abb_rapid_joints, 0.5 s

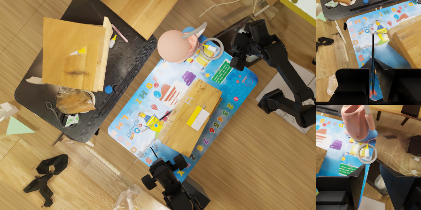R joints -26 72 49 -42 -20 -38, 282 -355 118, 51 13 -85, 28 -96 2, 34. L joints -18 50 33 -40 0 2, 220 208 99, 51 -17 -84, -33 -94 -1, 5. Camera 338 64 1485, 3 -3 -100, -78 -62 0
T_ROB_R: MoveAbsJ [-26.4,71.8,49.3,-41.9,-20.1,-38.4], vmax, fine, tool0;
T_ROB_R: g_MoveTo 34.3;
T_ROB_L: MoveAbsJ [-17.6,50.3,33.0,-40.2,0.2,1.6], vmax, fine, tool0;
T_ROB_L: g_MoveTo 4.7;

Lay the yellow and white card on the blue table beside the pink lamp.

T_ROB_R: g_MoveTo 34.1;
T_ROB_L: MoveAbsJ [-13.2,47.0,19.8,-35.9,-6.6,-12.0], vmax, fine, tool0;
T_ROB_L: g_MoveTo 0.0;
